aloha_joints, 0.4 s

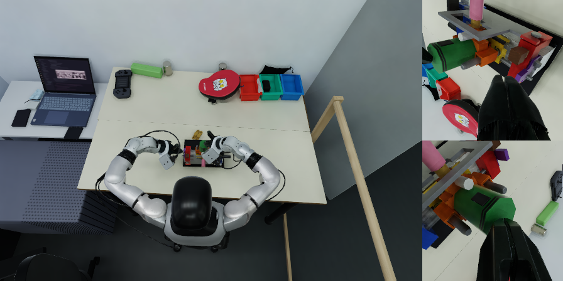R joints -77 -61 65 -6 1 -9 50, 332 -21 193, 35 59 -73, 35 64 69, 0. L joints -87 75 -86 9 1 -52 -34, 299 89 172, 19 -66 -73, -19 70 -69, 0. Camera -155 -40 1126, 48 0 -88, 3 -100 2
[-1.511, 1.306, -1.509, 0.156, 0.019, -0.916, -0.600, 0.00, -1.352, -1.057, 1.128, -0.107, 0.019, -0.157, 0.877, 0.00]

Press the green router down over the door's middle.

[-1.511, 1.306, -1.509, 0.156, 0.019, -0.916, -0.600, 0.00, -1.403, -1.065, 1.090, -0.087, 0.079, -0.179, 0.935, 0.00]
